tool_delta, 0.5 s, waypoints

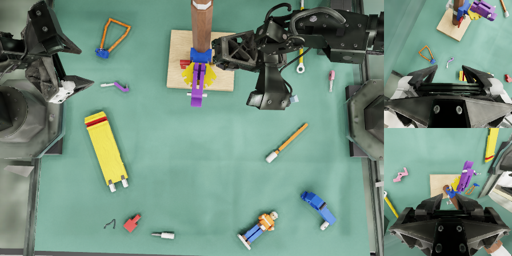R 61 641 254, -45 89 8, -89 -44 -8, 39. L -250 614 243, 53 81 24, 41 0 -91, 73. Camera 795, -3 98 17, 100 3 0

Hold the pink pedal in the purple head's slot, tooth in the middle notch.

R504351515550530509501 L500500500500500500501
